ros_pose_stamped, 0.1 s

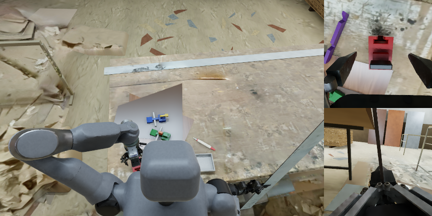R 155 -745 -150, 14 -99 -2, -97 -14 20, 3. L 206 155 135, -15 -4 -99, -30 95 1, 88. Camera -113 31 1141, 57 -2 -82, 0 -100 2
right_pose: {position: {x: 0.1554, y: -0.7448, z: -0.1497}, orientation: {x: 0.582, y: -0.410, z: 0.479, w: 0.512}}
right_gripper: {position: 0.0030}
left_pose: {position: {x: 0.2062, y: 0.1550, z: 0.1354}, orientation: {x: 0.151, y: -0.985, z: 0.008, w: 0.079}}
left_gripper: {position: 0.0882}

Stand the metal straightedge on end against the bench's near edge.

right_pose: {position: {x: 0.1612, y: -0.7465, z: -0.1464}, orientation: {x: 0.578, y: -0.409, z: 0.488, w: 0.511}}
right_gripper: {position: 0.0000}
left_pose: {position: {x: 0.2060, y: 0.1552, z: 0.1354}, orientation: {x: 0.151, y: -0.985, z: 0.008, w: 0.079}}
